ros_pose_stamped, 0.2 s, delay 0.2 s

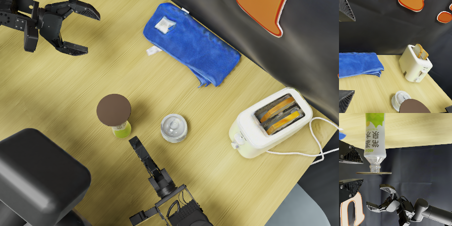R 272 10 217, 25 97 0, -1 1 100, 29. L 419 266 318, 54 -71 -46, -64 1 -77, 108. Camera 161 -218 1197, 23 21 -95, 66 -75 0
right_pose: {position: {x: 0.2725, y: 0.0102, z: 0.2170}, orientation: {x: 0.086, y: 0.703, z: 0.700, w: 0.094}}
right_gripper: {position: 0.0292}
left_pose: {position: {x: 0.4186, y: 0.2664, z: 0.3182}, orientation: {x: -0.475, y: 0.711, z: -0.518, w: 0.032}}
left_gripper: {position: 0.1080}

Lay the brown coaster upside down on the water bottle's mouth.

right_pose: {position: {x: 0.2708, y: 0.0036, z: 0.2170}, orientation: {x: 0.088, y: 0.702, z: 0.701, w: 0.093}}
right_gripper: {position: 0.0296}
